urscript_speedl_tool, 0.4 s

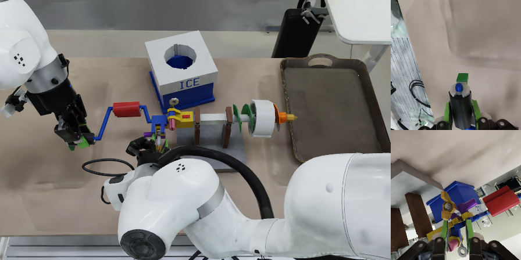R -77 703 379, -2 57 82, -88 -41 25, 27. L -260 712 393, 25 91 -32, -4 34 94, 30. Camera 858, 1 86 51, 100 -2 0

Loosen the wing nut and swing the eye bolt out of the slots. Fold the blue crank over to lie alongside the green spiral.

speedl(in_tool([0.003, 0.001, 0.000, 0.00, 0.00, 0.00]), a=5) # right
rq_move(154) # right
speedl(in_tool([0.000, 0.000, 0.000, 0.00, 0.00, 0.00]), a=5) # left
rq_move(255) # left
